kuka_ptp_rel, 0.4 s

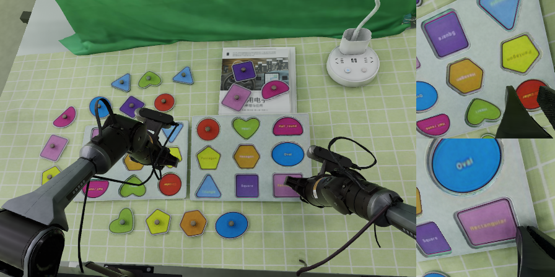R joints 38 89 -36 -3 24 59, 225 -131 23, 24 16 -96, -30 -93 -23, 5. L joints -16 89 -54 6 51 0, 287 232 72, 13 1 -99, -32 -95 -5, 31. Camera 1 -5 837, 41 13 -90, 6 -99 -12

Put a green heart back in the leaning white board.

R: PTP_REL {A1 0.07, A2 0.05, A3 -0.06, A4 -0.04, A5 0.02, A6 0.10}
R: GRIP(4.3)
L: PTP_REL {A1 13.16, A2 -10.57, A3 14.68, A4 -2.67, A5 0.70, A6 0.26}
L: GRIP(31.9)
